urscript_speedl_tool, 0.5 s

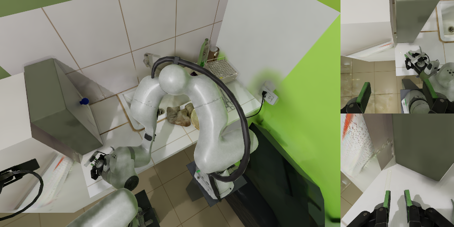R -404 908 230, -73 56 38, 47 1 88, 28. L -418 474 94, -24 86 44, 88 0 48, 91. Camera 961, 0 86 51, 100 0 0

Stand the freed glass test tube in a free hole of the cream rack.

speedl(in_tool([0.012, -0.022, 0.032, 0.04, -0.02, 0.00]), a=5) # right
rq_move(177) # right
speedl(in_tool([0.000, 0.000, 0.000, 0.00, 0.00, 0.00]), a=5) # left
rq_move(0) # left
